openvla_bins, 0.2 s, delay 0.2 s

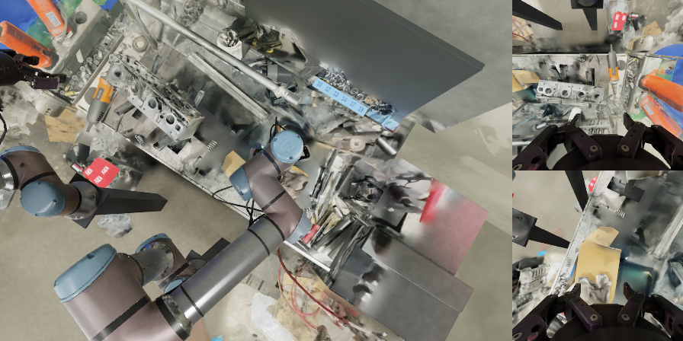R 65 0 985, -2 19 98, 17 -97 19, 87. L -550 -274 790, 28 -31 91, -84 -54 7, 88. Camera 1170, 0 -12 -99

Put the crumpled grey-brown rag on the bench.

133 130 137 126 133 156 255 128 128 128 128 128 128 255
